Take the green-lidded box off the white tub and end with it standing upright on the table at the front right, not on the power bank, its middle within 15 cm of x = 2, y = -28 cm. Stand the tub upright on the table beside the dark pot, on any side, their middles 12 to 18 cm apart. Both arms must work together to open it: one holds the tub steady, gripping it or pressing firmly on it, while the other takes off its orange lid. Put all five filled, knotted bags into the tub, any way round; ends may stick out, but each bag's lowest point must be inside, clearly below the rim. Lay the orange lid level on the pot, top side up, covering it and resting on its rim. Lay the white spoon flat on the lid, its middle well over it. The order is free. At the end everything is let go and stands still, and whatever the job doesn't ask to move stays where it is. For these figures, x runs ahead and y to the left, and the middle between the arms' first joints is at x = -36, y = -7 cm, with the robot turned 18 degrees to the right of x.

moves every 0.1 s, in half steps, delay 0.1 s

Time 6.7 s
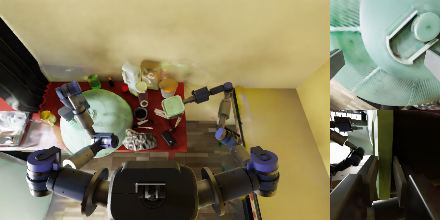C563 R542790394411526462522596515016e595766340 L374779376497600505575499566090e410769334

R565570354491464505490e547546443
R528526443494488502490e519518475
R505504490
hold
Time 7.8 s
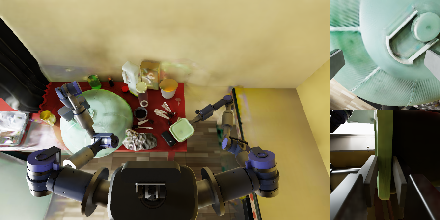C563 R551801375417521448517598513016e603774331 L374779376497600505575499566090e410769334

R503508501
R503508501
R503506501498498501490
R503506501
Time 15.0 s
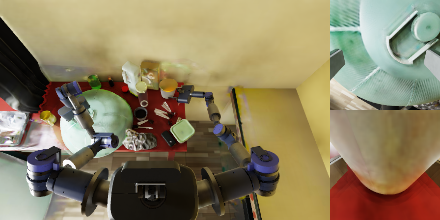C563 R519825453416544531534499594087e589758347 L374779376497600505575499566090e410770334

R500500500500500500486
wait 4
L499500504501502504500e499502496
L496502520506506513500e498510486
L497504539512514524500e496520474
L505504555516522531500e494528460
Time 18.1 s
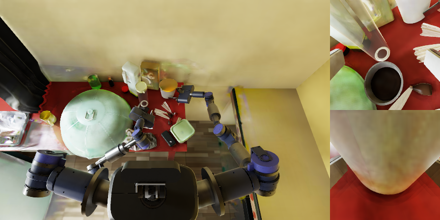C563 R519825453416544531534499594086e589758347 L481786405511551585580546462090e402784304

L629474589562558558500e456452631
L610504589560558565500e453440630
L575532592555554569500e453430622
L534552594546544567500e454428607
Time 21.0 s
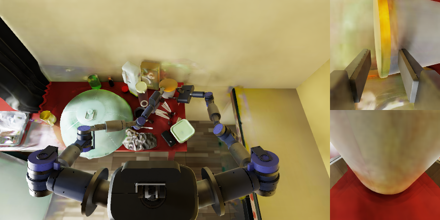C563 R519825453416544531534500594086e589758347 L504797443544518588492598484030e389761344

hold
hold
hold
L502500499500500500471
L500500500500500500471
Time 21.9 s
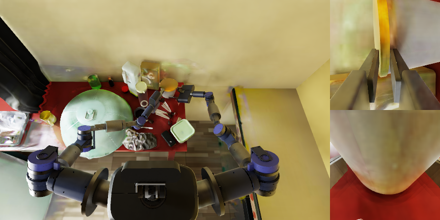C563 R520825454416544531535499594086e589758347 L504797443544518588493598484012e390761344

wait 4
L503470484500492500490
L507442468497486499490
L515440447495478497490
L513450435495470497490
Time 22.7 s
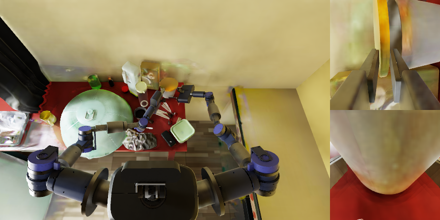C563 R519825454416544531534499594086e589758347 L505787438535518592494598483012e394762343

L519452427495470497490
L519452427493470498490
L518450429493468498490
L519452429495470497490
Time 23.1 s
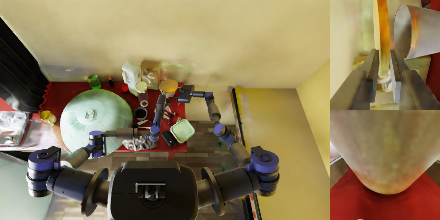C563 R519825454416544531534499594086e589758347 L508777423513522597499598478012e411764336

L519452427496470499490
L517450428494470500490
L514470458497482499490e560476490
L507490487e516486505
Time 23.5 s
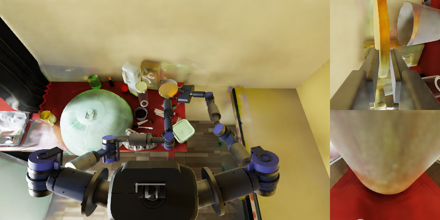C563 R519825454416544531534499594086e589758347 L512769410495525597505597475012e428762331

hold
hold
L494512495497498499490e498500501
L476544478490488495490e501498502
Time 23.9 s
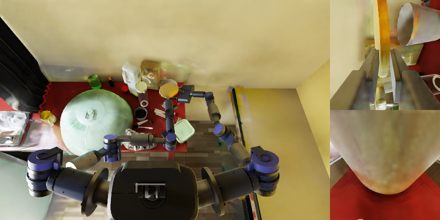C563 R519825454416544531534499594086e589758347 L511770410494526596505597474012e429760331

L451580457483476493490e503496503
L424602438481466493490e503494503
L401604424484458497490e502494506
L384594417489454504490e504494505
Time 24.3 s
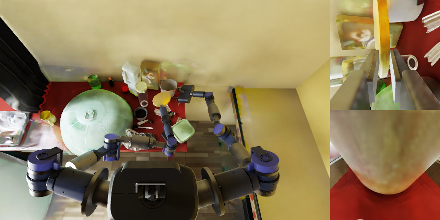C563 R519825454416544531534499594086e589758347 L492792395469539587519592465012e430759332

L379572416494454508490e504494505
L388546424501458510490e503494503
L412524442504468511490e503496503
L447510464505482509490e503498501
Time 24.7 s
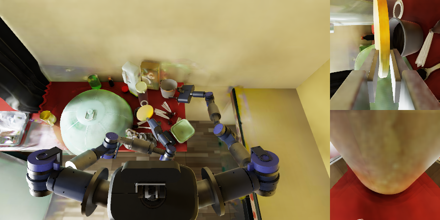C563 R519825454416544531534499594086e589758347 L472801381445536575522593471012e431758333

L479504488501494504490e500500500
L496500499
hold
hold
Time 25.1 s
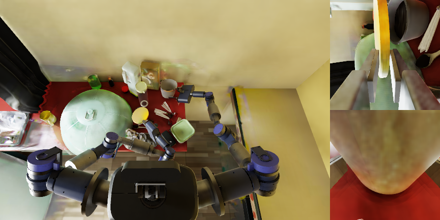C563 R519825454416544531534499594086e589758347 L470801380443535574521594472012e430758333

hold
L499506509
L496512520
L495514523
L496512520503500501490
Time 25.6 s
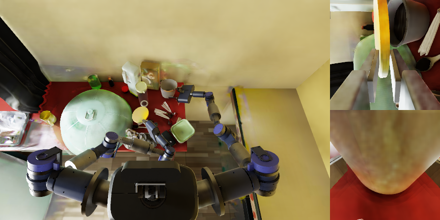C563 R519825454416544531534499594086e589758347 L469803383443536574522593472012e430758333

L498510520
L497510518
L498508515
L498508513
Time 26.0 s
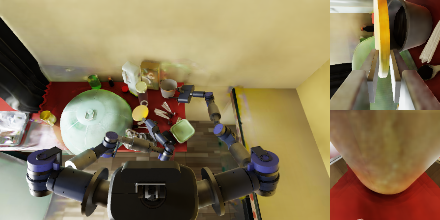C563 R519825454416544531534499594086e589758347 L469805387443535574521594473012e430758334

L497508511
L497506511
L499504509
L500504506
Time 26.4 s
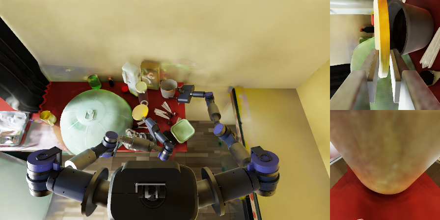C563 R519825454416544531534499594086e589758347 L468807389443535574521594473012e430758334

L500506506
L500508506
L499506504e506492505
L499506504e504490507
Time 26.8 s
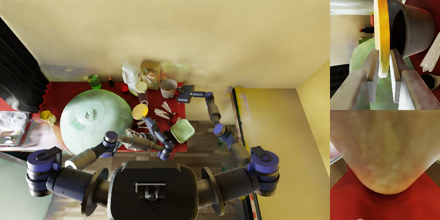C563 R519825454416544531534499594086e589758347 L468808390443535574521594473012e430757334

L500504506
L499504504
L499504503
hold
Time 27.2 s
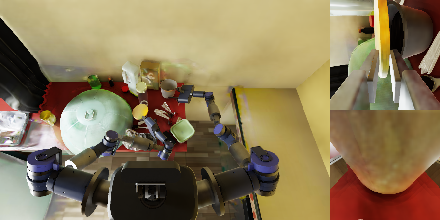C563 R519825454416544531534499594086e589758347 L468809391443535574521594473012e430757335

L500502500
L500504500
L500506500
L500506500
L500506500
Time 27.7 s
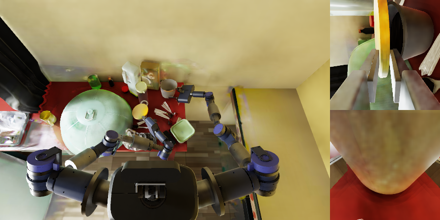C563 R519825454416544531534499594086e589758347 L468810392443534574521594473012e430757334

L500504500
L500504500
L500506500
L500506500
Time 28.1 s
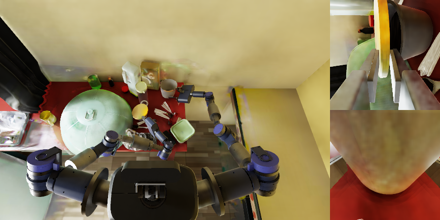C563 R519825454416544531534499594086e589758347 L468811392443534574521594473012e430757334

hold
hold
hold
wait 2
L500500500500498500526
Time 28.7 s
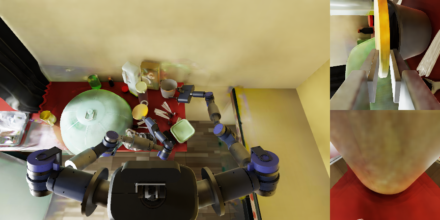C563 R519825454416544531534499594086e589758347 L468811392443534574521594473012e431757334

L500500500500498500526
L502500499500500500515
hold
hold
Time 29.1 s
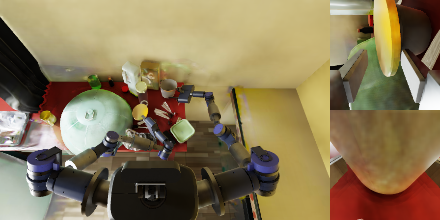C563 R519825454416544531534499594086e589758347 L468811392442534574521594473037e431757334

hold
hold
hold
L513484481495504497500
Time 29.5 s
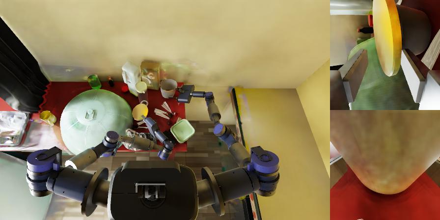C563 R519825454416544531534499594086e589758347 L468811392442534574521594473037e431757334

L528468462491506497500
L523474467483510493500
L514482479476514489500
L508484485474516489500
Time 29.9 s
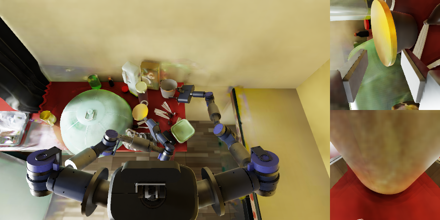C563 R519825454416544531534499594086e589758347 L473806385450546573523589460037e428756337

L508486485474516489500
L505486484476516489500
L507484483476516489500
L508486485474516489500
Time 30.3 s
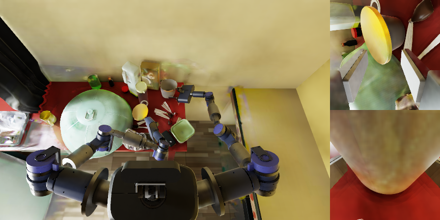C563 R519825454416544531534499594086e589758347 L474803381463563568523577441037e419754343

L508486485474516489500
L503490491486508494500
hold
hold
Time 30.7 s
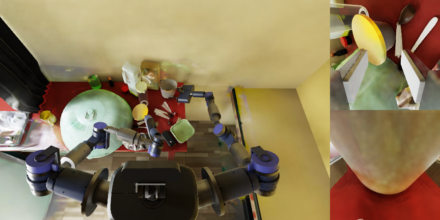C563 R519825454416544531534499594086e589758347 L476801379471572563523569431037e413753346

hold
L498508501496502499500e494500502
L494530502482508502500e481502506
L487556504468514504500e465502509
L484572501454518502500e451502511
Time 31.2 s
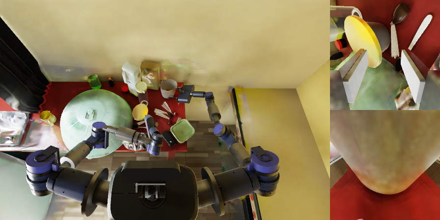C563 R519825454416544531534499594086e589758347 L475807379474579555517560422037e409754348

L484578497446522496500e439502513
L489572493445524486500e431502513
L497560490447524479500e426500511
L506542492452524473500e429500508
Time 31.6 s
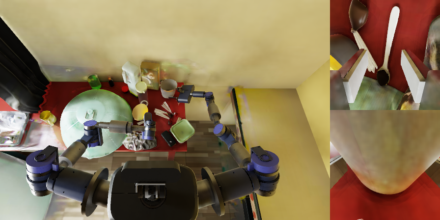C563 R519825454416544531534499594086e589758347 L473822377489597523502523403037e397754350

L511522496461520468500e433498507
L513506502471514467500e440498504
L512498505481510472500e454498502
L508496504491506484500e473498500
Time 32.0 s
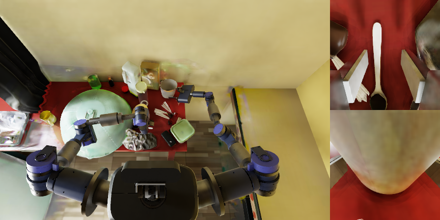C563 R519825454416544531534499594086e589758347 L477824377512599501491502400037e386754351

L503498501496502495500e492498501
hold
hold
hold
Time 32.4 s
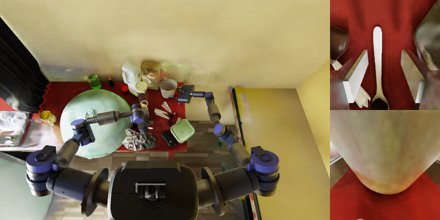C563 R519825454416544531534499594086e589758347 L477824377514599499491500400037e383753351

hold
L499504504500500500488
L500508506500500500488
L499510504500498500495
L497508505
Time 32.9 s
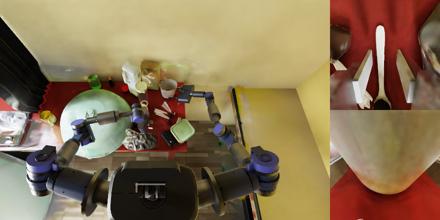C563 R519825454416544531534499594086e589758347 L476825378514599499491500400027e383753351

L499506504
L499506504
L499508503
L499506503
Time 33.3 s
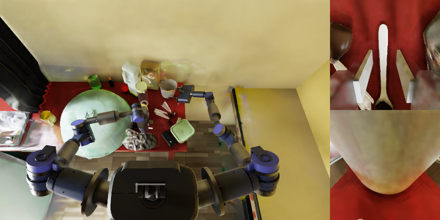C563 R519825454416544531534499594086e589758347 L476827379515599499492500400026e383754351

L499506503
L501506502
L501504502
L499504503
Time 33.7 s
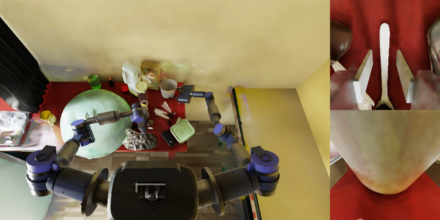C563 R519825454416544531534499594086e589758347 L476828380515599499492500400026e383754351

hold
L500504500
L500504500
L500506500
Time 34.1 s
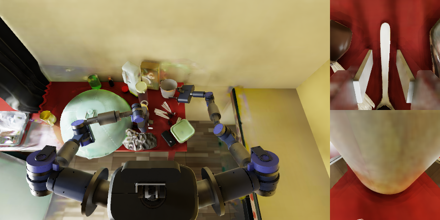C563 R519825454416544531534499594086e589758347 L476829380515599499492500400026e383754350

L500506500
L500504500
L500504500
L500504500
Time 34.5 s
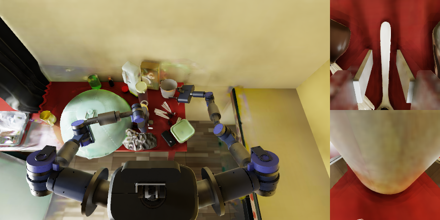C563 R519825454416544531534499594086e589758347 L476829380515599499492500400026e383754350

hold
hold
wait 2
L500500500500500500480
L500502500500500500480
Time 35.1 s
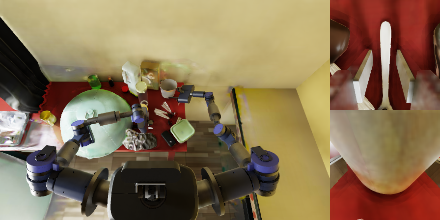C563 R519825454416544531534499594086e589758347 L476830380515599499492500400011e383754350

L500500500500500500495
hold
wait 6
L501460502500498500490
L500418500500496500490
